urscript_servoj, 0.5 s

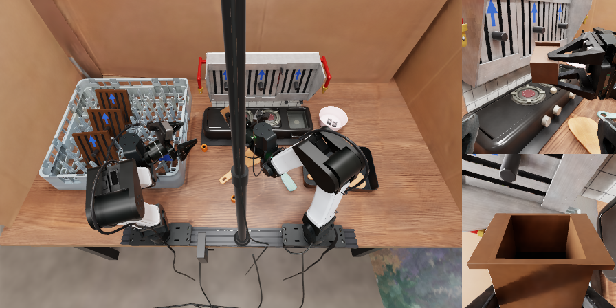R joints 36 100 32 61 -3 75, 366 25 188, 78 63 -8, 11 -26 -96, 44. L joints 14 77 13 62 69 2, 291 166 208, 59 -81 0, -81 -59 0, 81. Camera -196 12 880, 52 1 -86, 1 -100 -1
servoj([0.6347, 1.7399, 0.5597, 1.0572, -0.0446, 1.3104]) # right
rq_move(128) # right
servoj([0.2517, 1.3499, 0.2237, 1.0889, 1.2041, 0.0436]) # left
rq_move(19) # left

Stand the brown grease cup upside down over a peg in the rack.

servoj([0.7440, 1.7629, 0.6054, 1.1011, -0.0622, 1.5893]) # right
rq_move(167) # right
servoj([0.0829, 1.4398, 0.3072, 1.1145, 1.0306, 0.0263]) # left
rq_move(16) # left
